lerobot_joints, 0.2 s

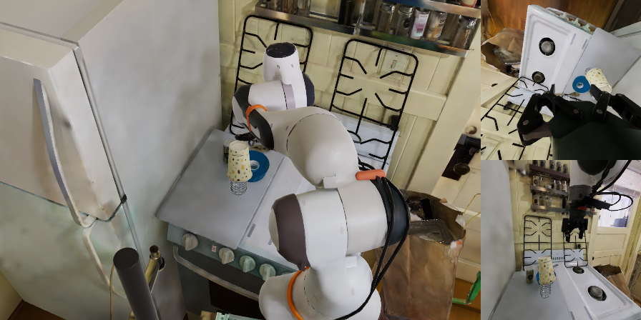R joints 9 -17 10 -130 -4 118 11, 461 143 292, 10 -6 -99, -16 98 -8, 86. Camera -464 80 1262, 65 13 -75, 20 -98 0
{"j1.pos": 9.1, "j2.pos": -16.7, "j3.pos": 10.1, "j4.pos": -130.5, "j5.pos": -3.7, "j6.pos": 118.5, "j7.pos": 10.5, "grip.pos": 99}

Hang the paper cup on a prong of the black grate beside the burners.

{"j1.pos": 10.1, "j2.pos": -12.3, "j3.pos": 12.7, "j4.pos": -126.2, "j5.pos": -3.9, "j6.pos": 119.1, "j7.pos": 15.1, "grip.pos": 99}
